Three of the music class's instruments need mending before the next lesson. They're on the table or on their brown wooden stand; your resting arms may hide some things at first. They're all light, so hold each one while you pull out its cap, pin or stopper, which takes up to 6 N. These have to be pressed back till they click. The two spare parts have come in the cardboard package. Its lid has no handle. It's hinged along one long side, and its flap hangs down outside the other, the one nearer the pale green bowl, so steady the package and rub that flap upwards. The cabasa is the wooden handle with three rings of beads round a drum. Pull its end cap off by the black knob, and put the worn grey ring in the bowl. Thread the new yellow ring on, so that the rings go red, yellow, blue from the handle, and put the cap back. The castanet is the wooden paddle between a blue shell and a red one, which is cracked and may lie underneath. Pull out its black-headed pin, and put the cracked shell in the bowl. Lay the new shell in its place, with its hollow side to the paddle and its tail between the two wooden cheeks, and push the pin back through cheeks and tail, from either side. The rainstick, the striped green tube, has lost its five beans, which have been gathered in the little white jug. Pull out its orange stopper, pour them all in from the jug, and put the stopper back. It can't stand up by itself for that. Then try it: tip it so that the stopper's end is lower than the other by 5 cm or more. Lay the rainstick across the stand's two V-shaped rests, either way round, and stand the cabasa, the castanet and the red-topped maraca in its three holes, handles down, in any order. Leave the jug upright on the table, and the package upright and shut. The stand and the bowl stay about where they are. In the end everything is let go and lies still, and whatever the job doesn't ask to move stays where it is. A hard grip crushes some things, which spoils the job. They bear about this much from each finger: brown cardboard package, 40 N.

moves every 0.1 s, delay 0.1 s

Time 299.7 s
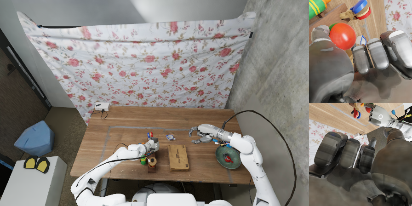C547 R559713378443581491523506403024e641734290 L496789404467571562586496550055e408741316

hold
hold
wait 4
L500500500499500500536
L500500500499500500536
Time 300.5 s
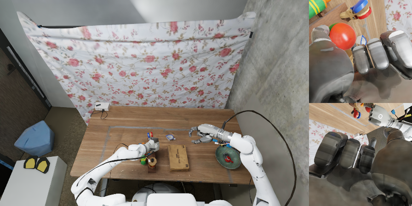C547 R559713378443581491523506403024e641734290 L497789405467571562586496551055e408741316

L500500499500500501528
L500501499500500501505
hold
hold
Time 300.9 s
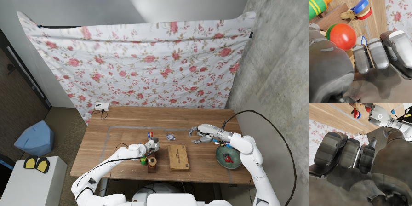C547 R559713378443581491523506403024e641734290 L496789404466571562586497551084e408742316

hold
hold
hold
hold
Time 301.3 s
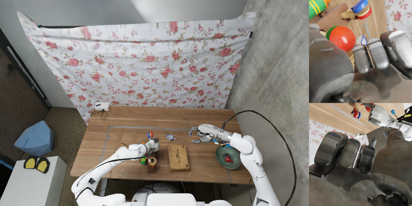C547 R559713378443581491523506403024e641734290 L497789404466571562586497551085e408742316

hold
hold
hold
hold
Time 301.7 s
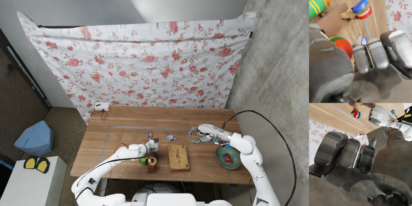C547 R559713378443581491523506403024e641734290 L496789404466571562586497551085e408741317

L499483501
L499466503
L492455508502501499500
L485456508502502500500
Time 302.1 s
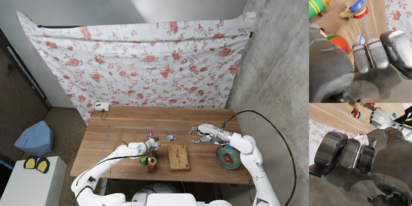C547 R559713378443581491523506403024e641734290 L497782404467572561586497550085e407739318

L472470505502504501500
L465480503502506500500
L462489501501506501500
L461491501500505501500
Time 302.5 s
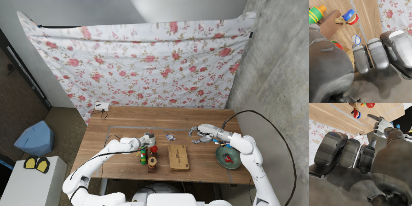C547 R559713378443581491523506403024e641734290 L488772404473572564590496543085e401728315

L460491500500506501500
L456491501501506501500
L469494501501503501500e494494485
L469495500500503501500e497500488
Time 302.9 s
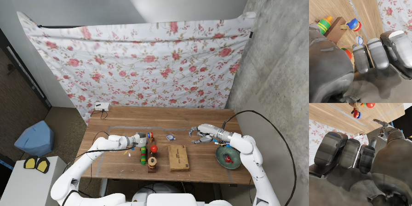C547 R559713378443581491523506403024e641734290 L474768403479571567594496534085e395718307

L469493498500506500500
L461491500501505501500
L471494500500503501500e498500491
L476496499500503501500e501511496
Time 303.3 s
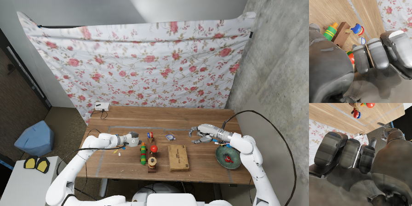C547 R559713378443581491523506403024e641734290 L462766402484571568596497526085e394716302

L482495500500503499500
L481494501500502499500
L484496500500502500500
L486497500e501508499
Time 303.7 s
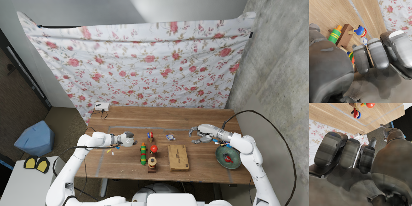C547 R559713378443581491523506403024e641734290 L456765402487571569598496522085e394718301

L488497500500502500500e502510500
L492496500
L492496501
L491498500501501501500
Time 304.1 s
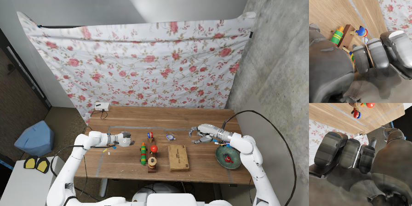C547 R559713378443581491523506403024e641734290 L452764401489572569598496519085e394719301

L491498500
L493498501e501502500
L496498501e501504502
L499498501
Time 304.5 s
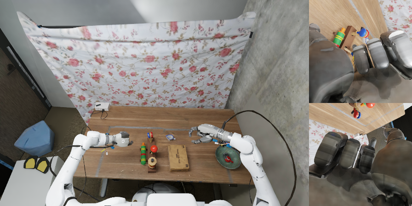C547 R559713378443581491523506403024e641734290 L449764401489571569598497518085e394719300

L500498501
hold
hold
hold
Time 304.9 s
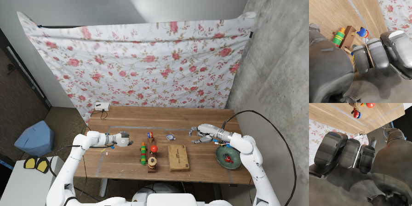C547 R559713378443581491523506403024e641734290 L449763401489571570598497518085e394719300

hold
hold
hold
hold
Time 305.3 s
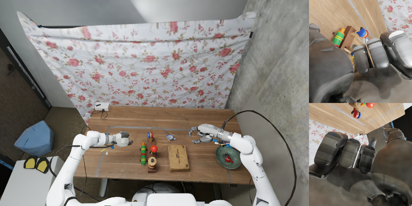C547 R559713378443581491523506403024e641734290 L449763401489571570598497518085e394719300

hold
hold
hold
hold
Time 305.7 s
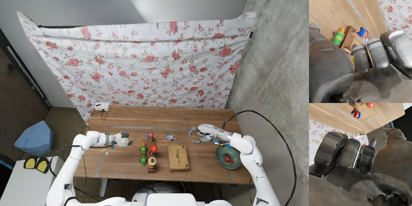C547 R559713378443581491523506403024e641734290 L449763401489571570598497519085e394719300

hold
hold
hold
hold
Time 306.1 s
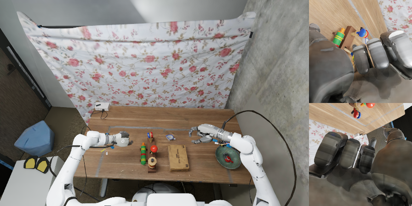C547 R559713378443581491523506403024e641734290 L449763401489571570598497519085e394719300

done
